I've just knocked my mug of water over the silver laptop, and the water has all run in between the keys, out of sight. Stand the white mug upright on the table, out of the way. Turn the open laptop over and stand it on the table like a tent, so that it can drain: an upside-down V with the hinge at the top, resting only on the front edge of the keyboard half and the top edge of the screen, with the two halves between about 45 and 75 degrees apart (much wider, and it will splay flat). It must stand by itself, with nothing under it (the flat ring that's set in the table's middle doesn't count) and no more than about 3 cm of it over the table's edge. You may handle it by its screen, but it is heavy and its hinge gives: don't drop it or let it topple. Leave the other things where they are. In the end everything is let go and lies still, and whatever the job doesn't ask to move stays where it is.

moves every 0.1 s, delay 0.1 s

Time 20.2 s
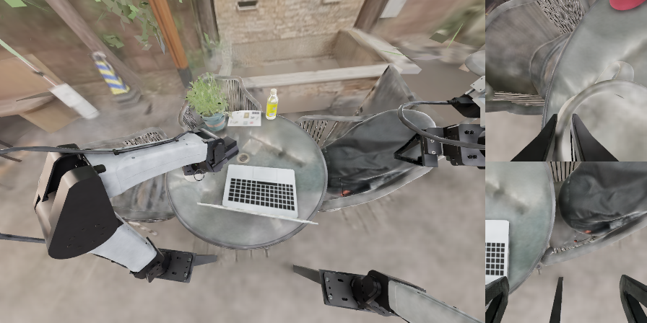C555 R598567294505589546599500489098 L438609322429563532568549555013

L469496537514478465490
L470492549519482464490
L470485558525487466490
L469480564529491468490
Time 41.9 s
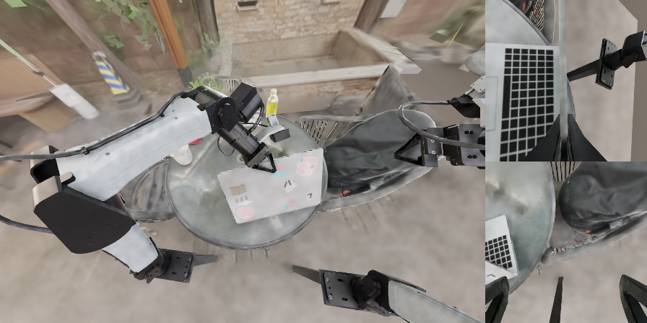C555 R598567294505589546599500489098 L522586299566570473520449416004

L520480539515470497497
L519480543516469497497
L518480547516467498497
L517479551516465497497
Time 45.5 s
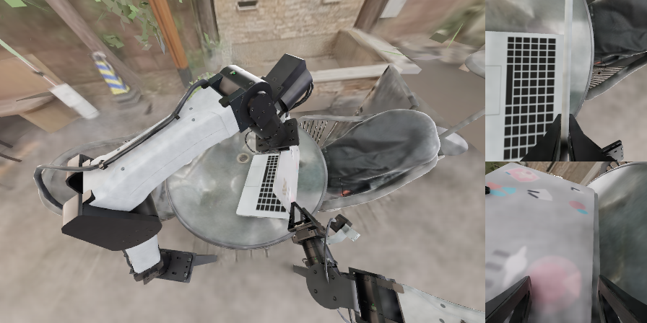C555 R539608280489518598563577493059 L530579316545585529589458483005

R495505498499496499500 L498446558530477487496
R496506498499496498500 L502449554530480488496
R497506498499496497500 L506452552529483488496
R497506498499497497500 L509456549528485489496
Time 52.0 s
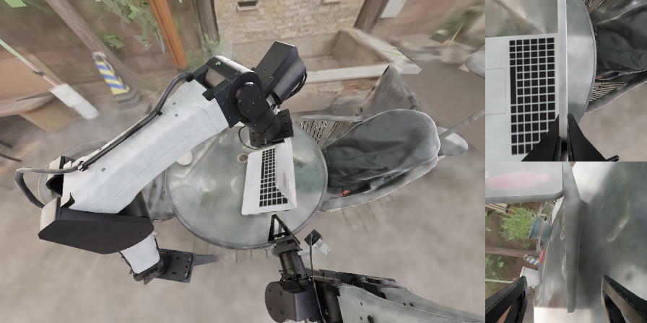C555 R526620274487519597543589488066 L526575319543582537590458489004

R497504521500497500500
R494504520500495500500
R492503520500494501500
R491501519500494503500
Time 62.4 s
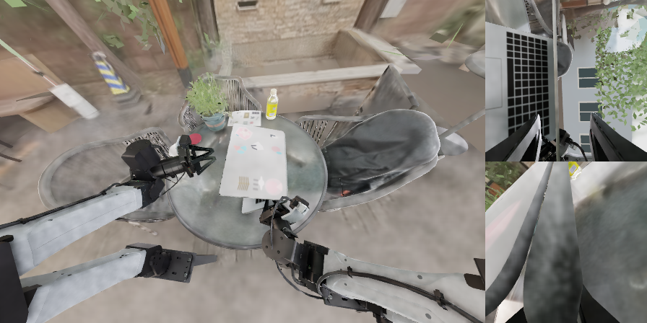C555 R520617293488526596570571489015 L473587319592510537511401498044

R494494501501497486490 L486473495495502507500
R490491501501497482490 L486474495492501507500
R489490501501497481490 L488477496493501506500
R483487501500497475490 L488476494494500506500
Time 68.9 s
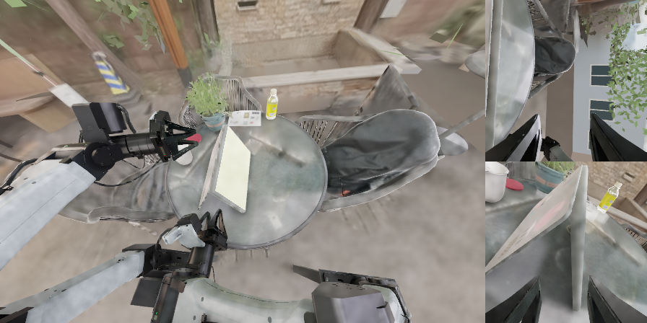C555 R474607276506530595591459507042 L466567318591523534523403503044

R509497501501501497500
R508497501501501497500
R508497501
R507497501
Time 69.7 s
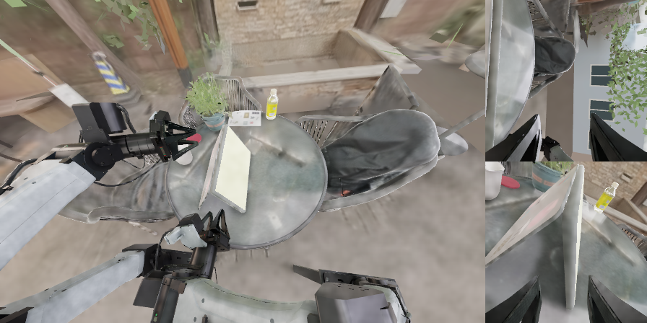C555 R476606276508529595590457506042 L466567318591523534523403503044

hold
hold
hold
hold
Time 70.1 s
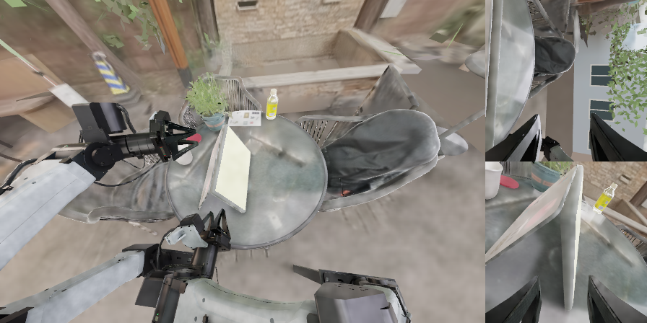C555 R477606276508529595590456506042 L466567318591523534523403503044

hold
hold
hold
hold
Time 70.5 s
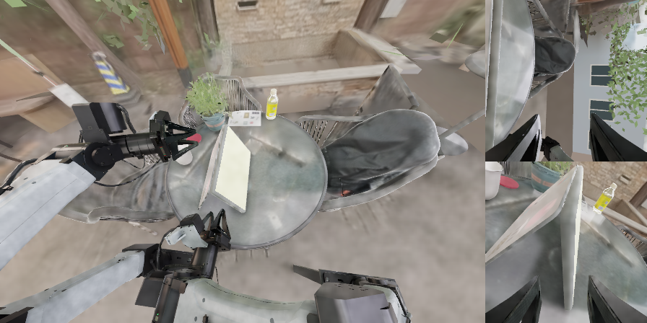C555 R477606276508529596590456506042 L466567318591523534523403503044

hold
hold
hold
hold
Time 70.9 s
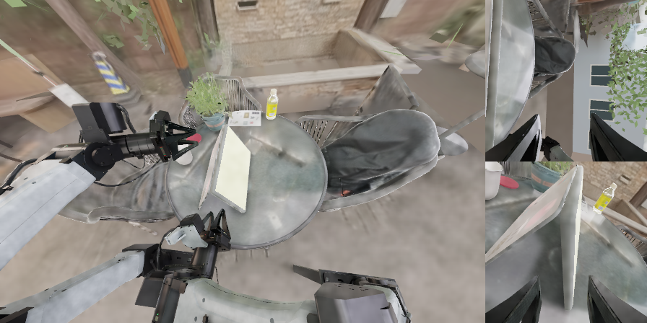C555 R477606276508529596590456506042 L466567318591523534523403503044

hold
hold
hold
hold
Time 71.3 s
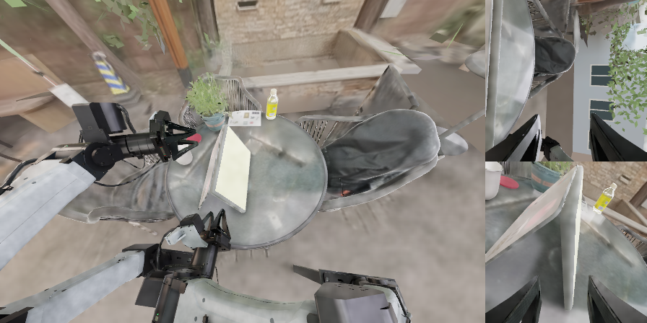C555 R477606276508529596590456506042 L466567318591523534523403503044

done
